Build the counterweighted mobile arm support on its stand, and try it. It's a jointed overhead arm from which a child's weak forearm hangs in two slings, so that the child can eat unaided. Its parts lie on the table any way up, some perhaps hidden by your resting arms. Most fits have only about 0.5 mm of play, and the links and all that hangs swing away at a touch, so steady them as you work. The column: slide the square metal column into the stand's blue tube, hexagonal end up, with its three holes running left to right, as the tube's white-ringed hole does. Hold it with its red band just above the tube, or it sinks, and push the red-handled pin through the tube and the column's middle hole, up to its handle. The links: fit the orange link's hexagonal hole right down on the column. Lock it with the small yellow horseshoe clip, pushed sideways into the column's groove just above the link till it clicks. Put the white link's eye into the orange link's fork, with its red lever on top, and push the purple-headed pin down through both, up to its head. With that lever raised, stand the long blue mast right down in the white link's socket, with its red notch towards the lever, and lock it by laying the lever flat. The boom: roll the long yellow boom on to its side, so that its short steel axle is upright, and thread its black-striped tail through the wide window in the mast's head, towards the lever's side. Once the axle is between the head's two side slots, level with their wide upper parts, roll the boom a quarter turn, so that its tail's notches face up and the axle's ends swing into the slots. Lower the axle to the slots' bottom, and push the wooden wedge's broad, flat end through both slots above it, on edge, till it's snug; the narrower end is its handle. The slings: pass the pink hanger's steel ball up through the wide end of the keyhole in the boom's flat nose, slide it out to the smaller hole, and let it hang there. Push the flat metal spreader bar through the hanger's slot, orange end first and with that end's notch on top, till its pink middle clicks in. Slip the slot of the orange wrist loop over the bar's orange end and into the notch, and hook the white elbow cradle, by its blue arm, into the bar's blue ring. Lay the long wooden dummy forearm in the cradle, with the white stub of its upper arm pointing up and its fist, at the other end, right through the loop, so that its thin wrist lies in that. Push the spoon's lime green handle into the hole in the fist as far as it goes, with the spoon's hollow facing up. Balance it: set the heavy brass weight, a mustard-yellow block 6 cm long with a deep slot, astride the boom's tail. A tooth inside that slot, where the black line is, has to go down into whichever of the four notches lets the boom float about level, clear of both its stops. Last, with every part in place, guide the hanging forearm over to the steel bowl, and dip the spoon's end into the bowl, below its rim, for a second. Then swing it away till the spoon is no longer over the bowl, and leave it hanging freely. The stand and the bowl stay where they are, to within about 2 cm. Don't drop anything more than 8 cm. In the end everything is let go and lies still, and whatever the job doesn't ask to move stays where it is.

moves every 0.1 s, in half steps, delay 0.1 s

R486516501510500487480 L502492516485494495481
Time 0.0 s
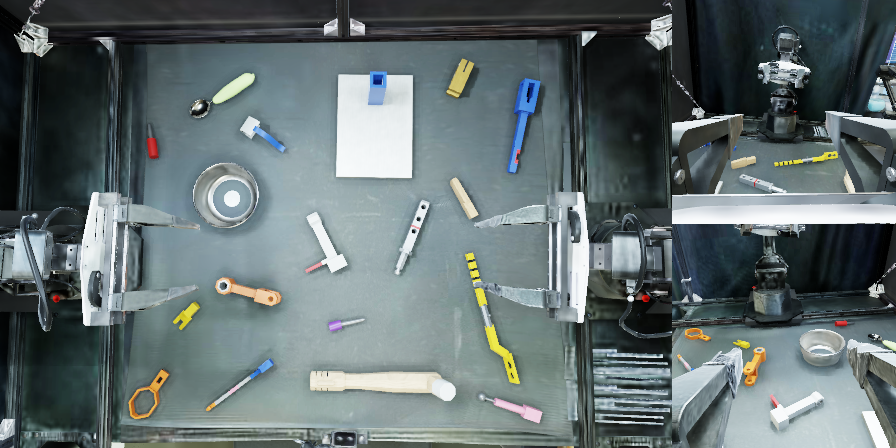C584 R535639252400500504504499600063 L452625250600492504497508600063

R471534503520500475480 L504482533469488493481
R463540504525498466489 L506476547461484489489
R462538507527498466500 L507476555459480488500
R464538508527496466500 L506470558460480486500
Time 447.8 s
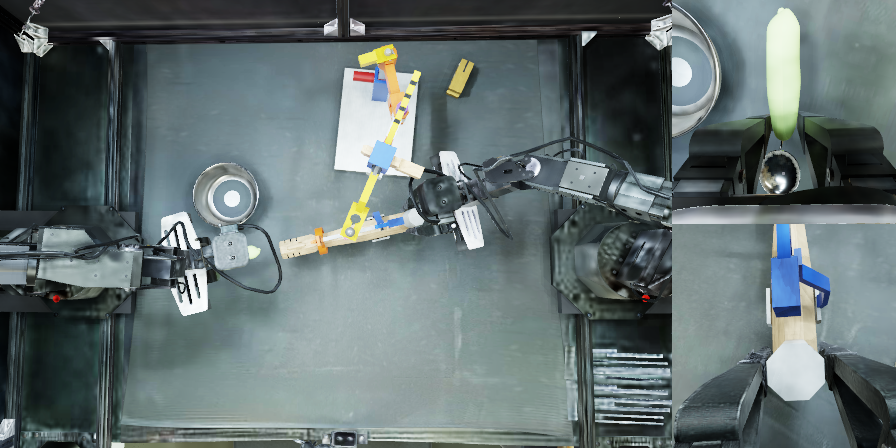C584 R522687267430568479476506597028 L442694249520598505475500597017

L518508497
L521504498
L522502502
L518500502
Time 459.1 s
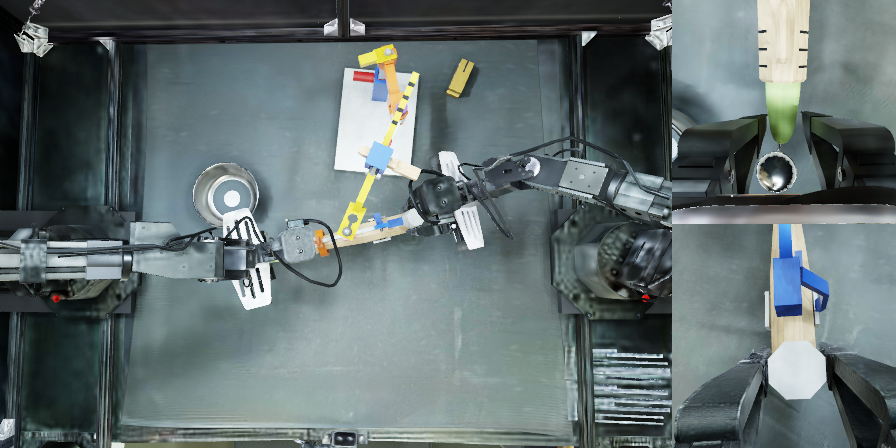C584 R521687267430568478476506597028 L462698250516599503474501597021

L500500500500500500483
L500500500500500500483
L500500500499500498483
hold
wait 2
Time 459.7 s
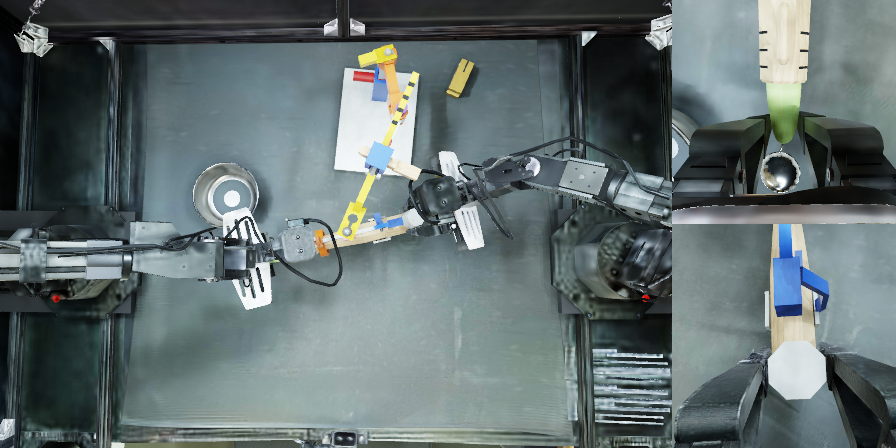C584 R521687267430568478476506597028 L462698250516599503474502596017

hold
R499500498 L498500501
R497498499 L501498502
R494496496498500501490 L503496503501500497490
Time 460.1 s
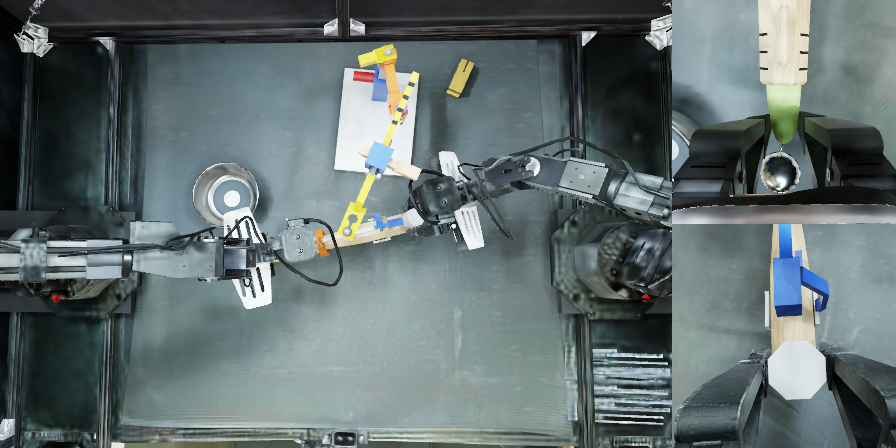C584 R521687267430568478476506597028 L462698250516599503474502597017

R491490493497500503490 L510494504
R486486493 L515492505497500493490
R484484491498500505490 L519488505494500491490
R486486491 L524488506487498490490
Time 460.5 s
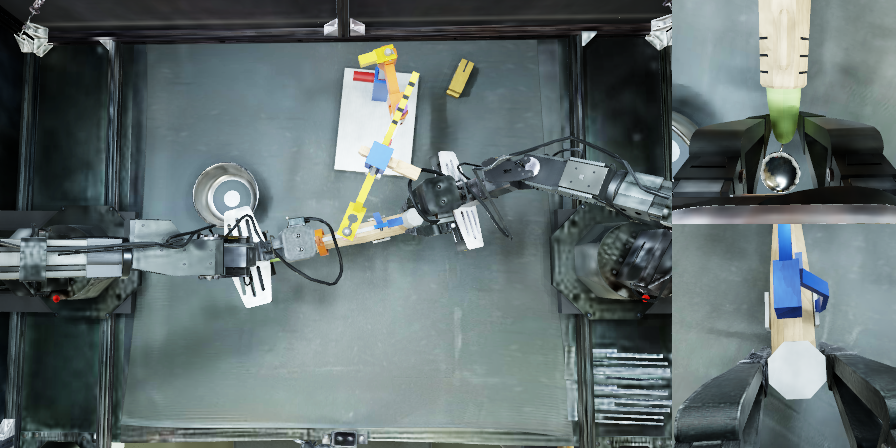C584 R521687267429567478476507597028 L463698251517599502474503597017

R487486488 L524488506482498488490
R490490491 L521490505490498491490
R492492490 L519492503500496496490
R492492490 L519492505517496500490
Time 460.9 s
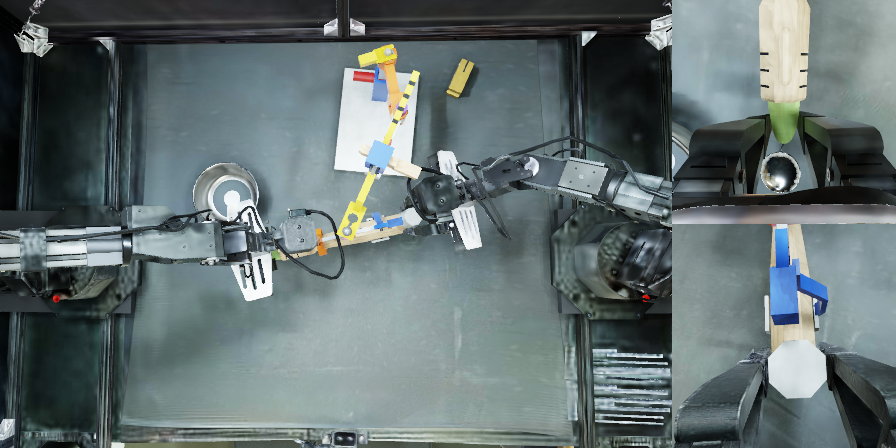C584 R520686267429567478477507597028 L464697251519598495475510596017

R492490490 L521492505529498502490
R491490488 L525488503526500500490
R491490488 L526486505521502498490
R491490488 L525488503502502493490
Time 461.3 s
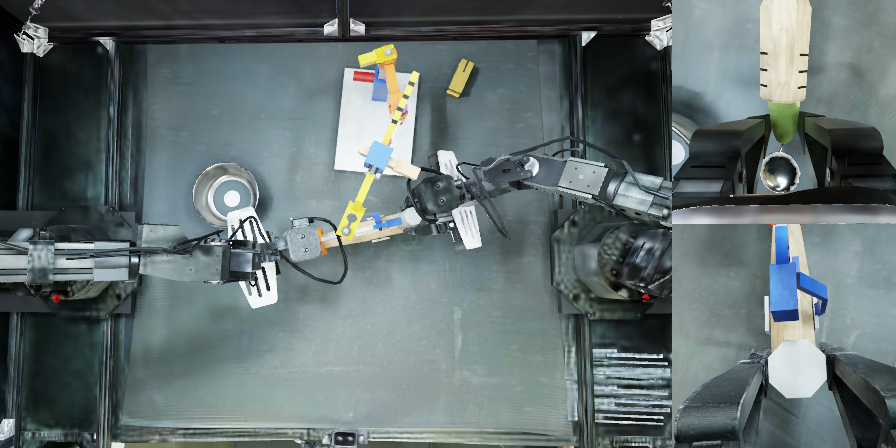C584 R520686267429567479477506597028 L464698252515599508473497596017

R491490488 L527488502485504489490
R490490491 L527486504475502486490
R490490491 L530486505472498483490
R489490489 L528486506486496486490
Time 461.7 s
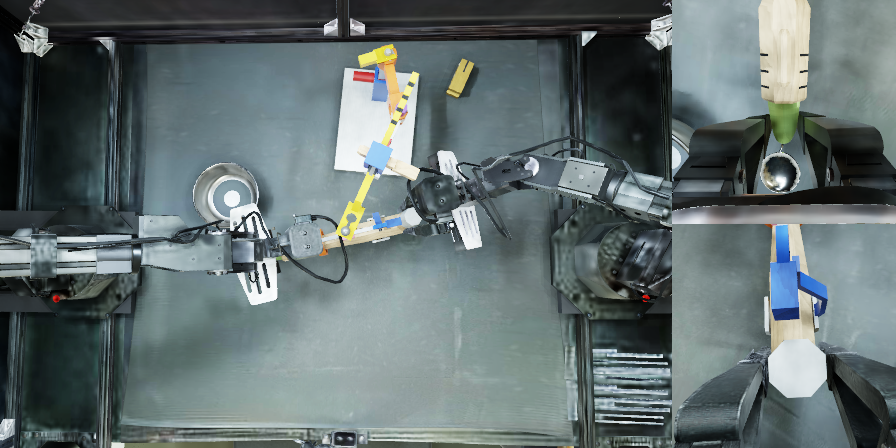C584 R520686267429567478477507597028 L464698251515599499475505597017

R489490489 L529486508499496487490
R489490489 L529486508519496493490
R489490489 L528486506530496495490
R490490487 L530484505528500495490
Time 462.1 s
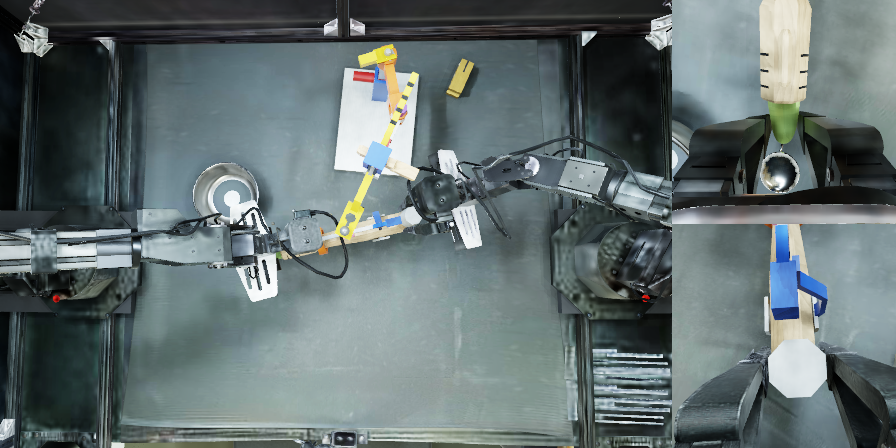C584 R520686267429567479477506597028 L464698252515599500473504596017

R490490487 L530482505521502494490
R490490487 L529482503503502490490
R490490487 L529482502486502486490
R490490487 L529482503481502484490
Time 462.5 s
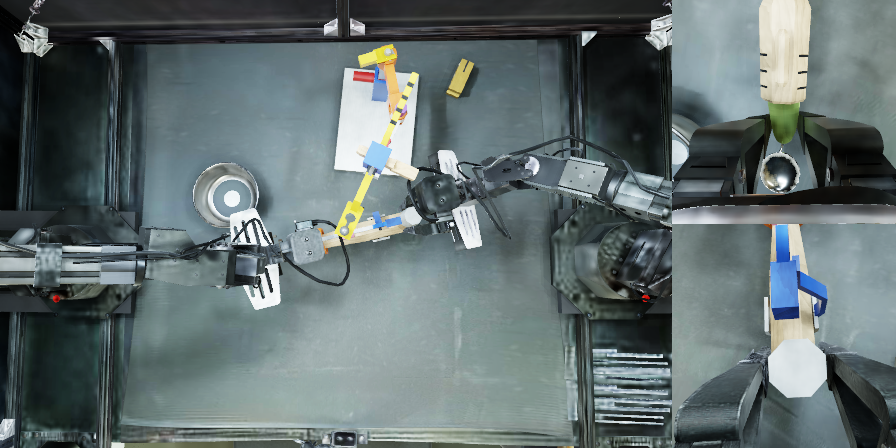C584 R520686267429567479477506597028 L465699252513599507474496596017

R490490487 L529480503481500484490
R491492488 L526482505490498485490
R494496491 L521482505495498487490
R499498492500498500490 L516484502497498488490
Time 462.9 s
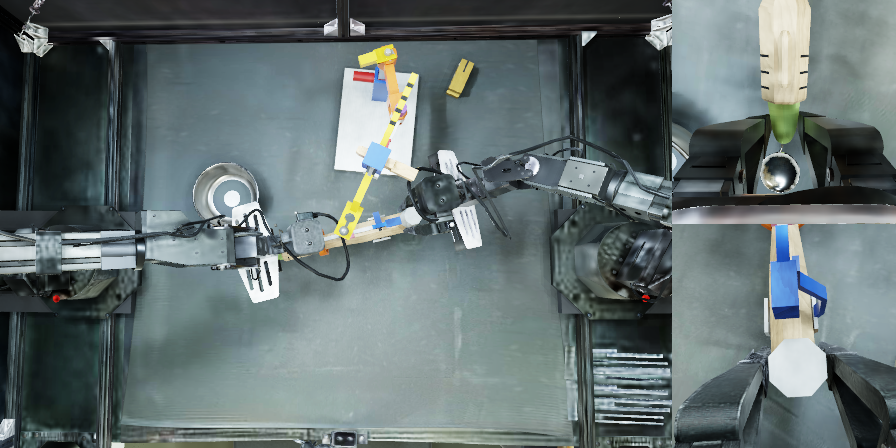C584 R520686267429567479477506597028 L465699251515599497475506597017

R502502495 L512486502499498492490
R505506496 L506488500500498494490
R505506496501500497490 L500490500
R507508497 L497492497500500496490
